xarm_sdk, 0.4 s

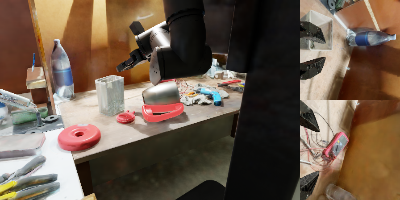R 484 -339 168, 78 22 -59, 26 -97 -2, 95. L 402 171 199, 79 30 -54, 36 -93 1, 36. Camera -434 573 410, 77 -52 -37, -56 -83 0
right.set_servo_cartesian([483.6, -338.9, 167.6, -178.5, -54.1, 13.9])
right.set_gripper_position(850)
left.set_servo_cartesian([402.3, 171.1, 199.4, 179.4, -57.4, 21.6])
left.set_gripper_position(324)

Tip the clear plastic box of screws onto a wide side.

left.set_servo_cartesian([425.9, 180.3, 166.2, 179.3, -57.5, 21.7])
left.set_gripper_position(322)
